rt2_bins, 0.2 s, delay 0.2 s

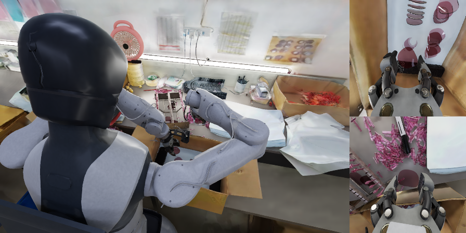R 509 -283 214, 36 -10 -93, -22 -98 2, 56. L 309 -169 146, 6 -37 -93, -99 -10 -2, 49. Camera -181 -279 935, 68 15 -71, 22 -98 0

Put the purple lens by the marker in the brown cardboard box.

0 128 128 128 128 128 128 223 128 125 115 128 128 122 236
